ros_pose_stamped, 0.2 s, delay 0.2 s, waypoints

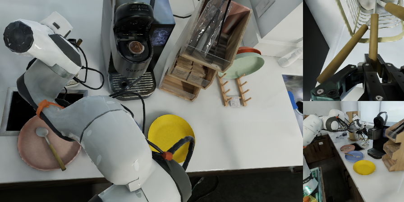R 827 294 126, 56 -17 -81, 6 98 -17, 14. Camera 300 201 864, 36 -27 -89, -10 -96 25
pose: {position: {x: 0.8270, y: 0.2941, z: 0.1264}, orientation: {x: 0.004, y: 0.952, z: -0.088, w: 0.293}}
gripper: {position: 0.0143}

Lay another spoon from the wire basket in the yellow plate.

pose: {position: {x: 0.8326, y: 0.2883, z: 0.1634}, orientation: {x: 0.004, y: 0.952, z: -0.087, w: 0.294}}
gripper: {position: 0.0000}
